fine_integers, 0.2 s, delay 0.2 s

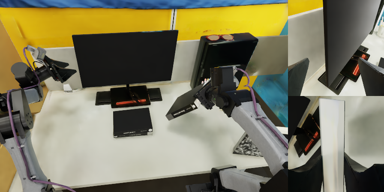R 305 -288 240, 81 -11 -58, -51 -62 -59, 30. L 538 275 276, 56 -81 16, -83 -55 9, 86. Camera -222 6 772, 72 -8 -69, -12 -99 0
30500,-28762,24002,-22700,11677,-12376,2962,53827,27480,27644,14995,-7026,16752,8618

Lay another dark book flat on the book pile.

32383,-22796,24875,-20988,9620,-11187,0,53824,27481,27663,14988,-7032,16762,8686
